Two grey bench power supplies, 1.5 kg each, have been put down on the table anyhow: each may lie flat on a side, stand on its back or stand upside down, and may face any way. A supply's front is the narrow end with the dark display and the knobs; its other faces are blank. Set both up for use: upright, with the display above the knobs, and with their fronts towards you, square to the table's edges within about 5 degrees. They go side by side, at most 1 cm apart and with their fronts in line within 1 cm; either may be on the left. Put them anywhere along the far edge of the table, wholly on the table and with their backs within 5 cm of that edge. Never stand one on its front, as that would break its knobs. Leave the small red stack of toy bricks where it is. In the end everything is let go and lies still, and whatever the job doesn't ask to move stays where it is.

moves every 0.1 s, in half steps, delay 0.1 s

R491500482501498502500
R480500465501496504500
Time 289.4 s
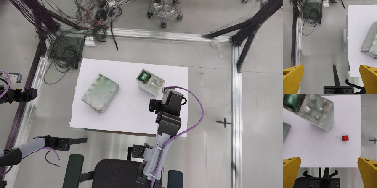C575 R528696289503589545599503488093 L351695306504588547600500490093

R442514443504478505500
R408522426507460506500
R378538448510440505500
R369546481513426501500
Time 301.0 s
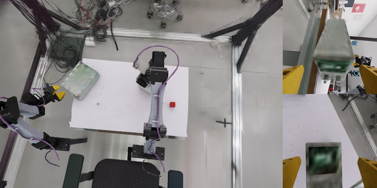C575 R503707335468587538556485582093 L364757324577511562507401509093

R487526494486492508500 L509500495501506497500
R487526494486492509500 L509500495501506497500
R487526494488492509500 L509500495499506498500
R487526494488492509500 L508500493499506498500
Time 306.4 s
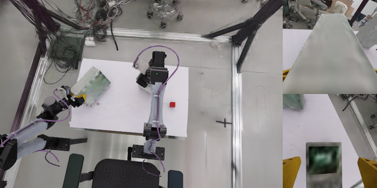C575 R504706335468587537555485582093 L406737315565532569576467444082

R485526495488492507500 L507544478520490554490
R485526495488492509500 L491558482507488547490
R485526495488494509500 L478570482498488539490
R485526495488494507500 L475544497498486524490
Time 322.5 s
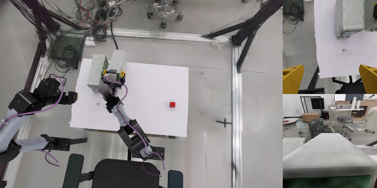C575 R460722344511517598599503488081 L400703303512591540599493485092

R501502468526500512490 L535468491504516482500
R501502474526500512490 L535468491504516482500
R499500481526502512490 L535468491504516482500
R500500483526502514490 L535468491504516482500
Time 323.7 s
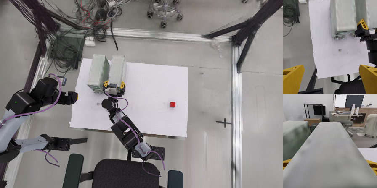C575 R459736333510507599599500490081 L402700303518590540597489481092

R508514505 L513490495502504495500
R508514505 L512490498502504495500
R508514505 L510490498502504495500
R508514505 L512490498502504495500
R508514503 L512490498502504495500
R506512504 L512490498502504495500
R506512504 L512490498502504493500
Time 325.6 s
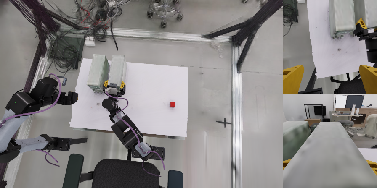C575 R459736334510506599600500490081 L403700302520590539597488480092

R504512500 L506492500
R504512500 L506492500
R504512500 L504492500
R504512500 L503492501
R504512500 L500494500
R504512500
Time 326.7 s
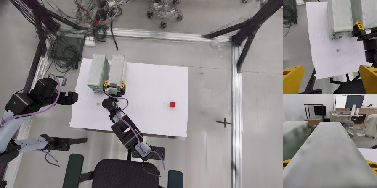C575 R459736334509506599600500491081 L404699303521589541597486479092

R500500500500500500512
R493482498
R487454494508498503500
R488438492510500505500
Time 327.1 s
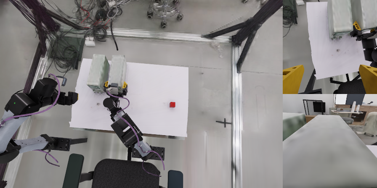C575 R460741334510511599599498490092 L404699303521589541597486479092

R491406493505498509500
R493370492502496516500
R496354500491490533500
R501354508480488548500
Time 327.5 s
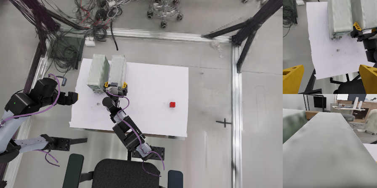C575 R460739333508517598600497493092 L404699303521589541597486479092

R503382520466484558500
R506408521455480562500
R509432518449478564500
R500444513446474565500
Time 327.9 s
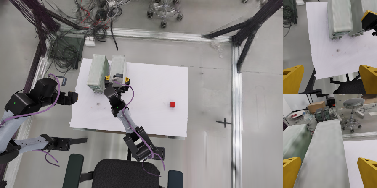C575 R464728338497538593598521495093 L404699303521589541597486479092

R486450509447468565500
R478446508452466565500
R477464517455466562500
R474490523455466557500
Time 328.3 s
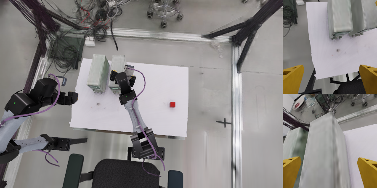C575 R470727343476559577587548490093 L404699303521589541597486479092

R469510520468470544500
R464510518484474532500
R457486512501480521500
R459470516512484510500
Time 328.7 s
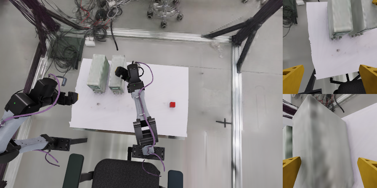C575 R472737347457568559575563482093 L404699303521589541597486479092

R463468514515488505500
R466466513515490501500
R468466512515490501500
R470464511515490499500
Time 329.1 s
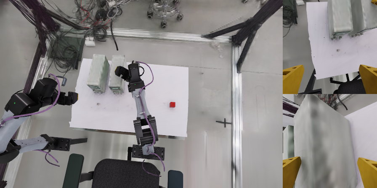C575 R471737348454567558573566482093 L404699303521589541597486479092

R470464511515490499500
R472466511516490498500
R472464511516490498500
R472464511516490498500
R472464511516490498500
R472464511516492498500
R472466511516490496500
R472466511516492496500
R474466510516492496500
R474466510516492496500
R474466510514492497500
R474466510514492497500
R500500500500500500500
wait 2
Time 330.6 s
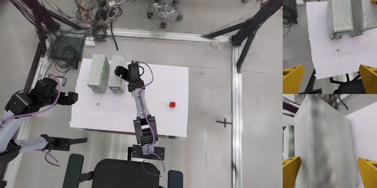C575 R471737348453566558573567483093 L404699302521589541597486479092

R493498498
R493498498
R493498498
R493498498
R493498498
R496498500
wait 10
R493478503509494496500
R488460507518488496500
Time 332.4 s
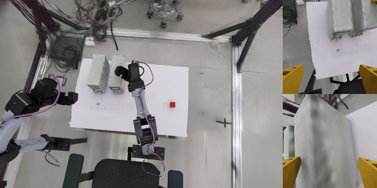C575 R471737348453566558572567482093 L404699302521589541597486479092

R473460508516488496500
R460462509515490499500
R445460508513492501500
R442458511513494506500
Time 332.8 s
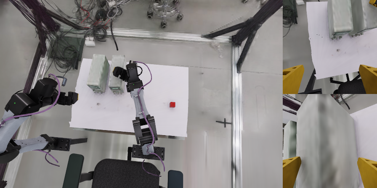C575 R467737347451566557575565488093 L404699302521589541597486479092

R447456513514496508500
R451454516512498508500
R449454517512498510500
R442454516512498510500
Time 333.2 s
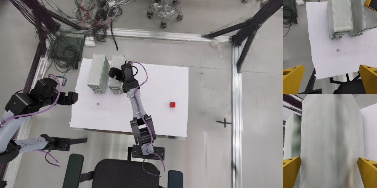C575 R461737346451567556576564490093 L404699302521589541597486479092

R437456513513496512500
R434456512511496513500
R436456511510496515500
R440456510510494515500
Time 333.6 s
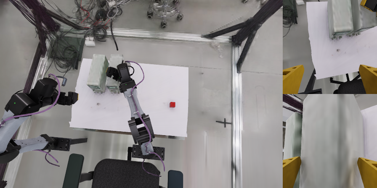C575 R458737347453567557577563490093 L404699302521589541597486479092

R450458508510496515500
R459458509509496514500
R462458508509496514500
R462458508509496514500
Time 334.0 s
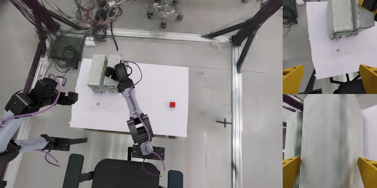C575 R456737347454567558577563489093 L404699302521589541597486479092

R462458508510494515500
R462458508510494515500
R462458508509494514500
R462458508509494514500
R462458508510494515500
R464458507510494515500
R464458507510494515500
R462458508510494515500
R462458508510494515500
R464458507510494515500
R464458507510494515500
R500500500500500500500
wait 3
R515498507501504502500
R536498516501508502500
R547496529501512502500
R552494542503514501500
R547488557505514502500
R538484567509512501500
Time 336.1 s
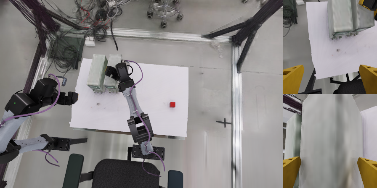C575 R457737349453567558576564488093 L404699302521589541597486479092

R524480564511510500500
R514476559511508500500
R511476547511508500500
R511474541509508501500
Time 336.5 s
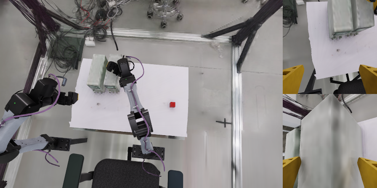C575 R458737357454565560576564488093 L404699302521589541597486479092

R515474529509506501500
R515474524509506501500
R516474520507506502500
R516474520507506502500
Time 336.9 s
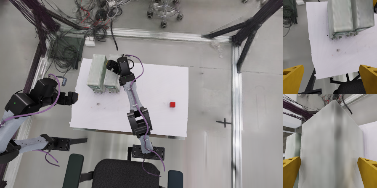C575 R458737359454565561576564488093 L404699302521589541597486479092

R516476520507506502500
R516474520507506502500
R516474520507506502500
R516474520507506502500
R516474520509506501500
R518474519509506501500
R515476518507506502500
R515476518507506502500
R515476516507506502500
R513476517507504502500
R513476517507504502500
R512476515507504502500
R512476515507504502500
R512476515507504502500
R512476515507504502500
R512476515507504502500
R512476515507504502500
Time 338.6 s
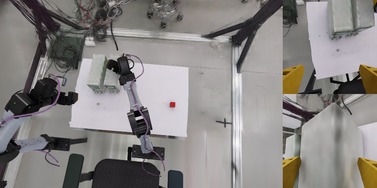C575 R458737360455565561576564488093 L404699302521589541597486479092

R511476513507504502500
R506480511507504502500
R502484506
R500484504
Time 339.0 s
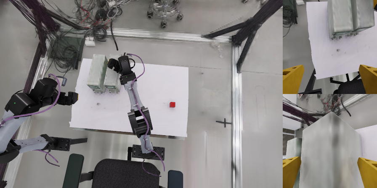C575 R460736361456564563576564487093 L404699302521589541597486479092

R498486505
R498484505
R498484505
R498484505
R497484503
R498484505
R497486503
R497486503
R487484500505498502500
R477486496505496502500
R467486493505494502500
R460486490505492502500
R452486486505490502500
R447484484505490502500
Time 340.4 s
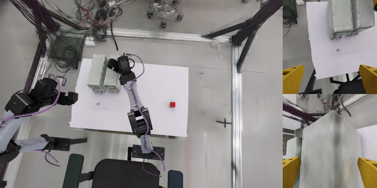C575 R459736360456564562576564488093 L404699302521589541597486479092

R449484485505490502500
R444484481504488505500
R436484477504484505500
R428482474503482507500
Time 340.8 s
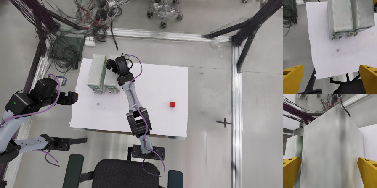C575 R457736360458565563577562488093 L404699302521589541597486479092

R422482469503480507500
R419482466502478510500
R419482466502478510500
R421482466500478513500
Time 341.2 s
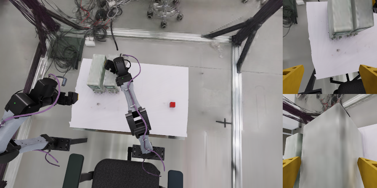C575 R455736359459565564579560489093 L404699302521589541597486479092

R426482468500480513500
R431482470500480513500
R457482482500484513500
R478482491500490513500
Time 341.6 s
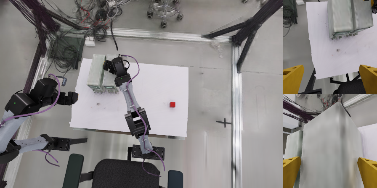C575 R454736359459565563579560490093 L404699302521589541597486479092

R494470489500490513500
R508454486500488513500
R527426470498486507500
R550398456497486499500
R562374438500484487500
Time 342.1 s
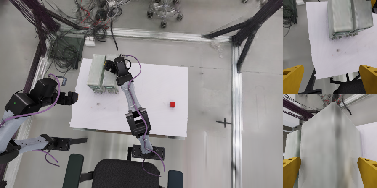C575 R457736358457567560579561489093 L404699302521589541597486479092

R563358423500482478500
R556366406498478473500
R557390395494478468500
R564420386489480466500
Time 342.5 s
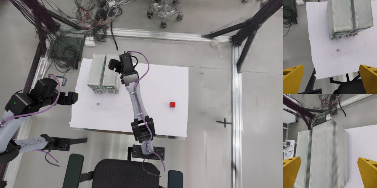C575 R467718351460571558585553493093 L404699302521589541597486479092

R571436381487484464500
R577442377489486466500
R579438374492486467500
R581440369496488472500
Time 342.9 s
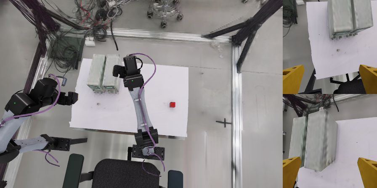C575 R477710338468580551592538497093 L404699302521589541597486479092

R583450364495488474500
R582470360492490478500
R580486361488492481500
R568498374489492487500
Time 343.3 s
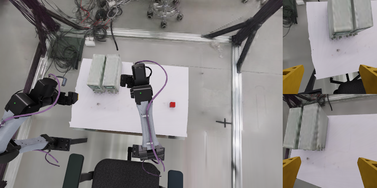C575 R490700321476583551596528500093 L404699302521589541597486479092

R556502389490492491500
R537504411493492494500
R522506428495492498500
R506508447494492500500
